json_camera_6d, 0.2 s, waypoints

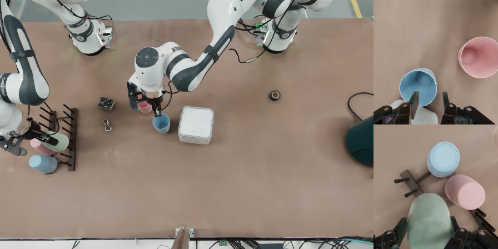R -580 62 935, 1 34 94, -91 -38 15, 65. L -129 -64 976, -3 38 92, -24 -90 37, 36. Camera 1054, -2 -35 -94
{"right": {"position": [-0.580, 0.062, 0.935], "rotation": [-0.408, 0.859, -0.309, -0.913, -0.378, 0.153], "gripper": 0.065}, "left": {"position": [-0.129, -0.064, 0.976], "rotation": [-0.970, 0.213, -0.116, -0.242, -0.898, 0.368], "gripper": 0.036}}

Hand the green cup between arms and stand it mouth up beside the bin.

{"right": {"position": [-0.578, 0.034, 0.893], "rotation": [-0.411, 0.859, -0.304, -0.911, -0.378, 0.163], "gripper": 0.025}, "left": {"position": [-0.135, -0.077, 0.958], "rotation": [-0.924, 0.289, -0.248, -0.332, -0.931, 0.150], "gripper": 0.036}}
